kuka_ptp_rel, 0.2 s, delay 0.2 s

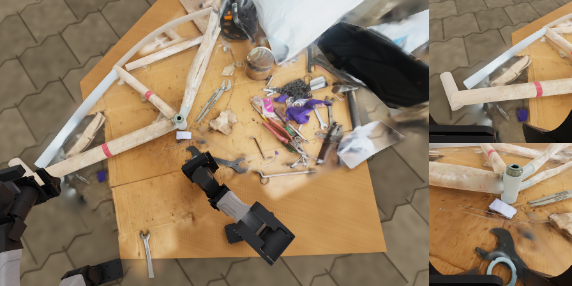R joints 31 85 18 33 15 4, 299 -179 18, 83 18 -54, 27 -96 9, 70. L joints 0 72 70 -41 0 0, 333 308 224, 72 0 -69, 1 -100 1, 73. Camera 119 -194 1046, 23 -7 -97, -28 -96 0

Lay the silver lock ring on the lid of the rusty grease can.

R: PTP_REL {A1 0.13, A2 -0.39, A3 0.13, A4 -0.54, A5 0.09, A6 0.05}
R: GRIP(71.8)
L: GRIP(73.9)
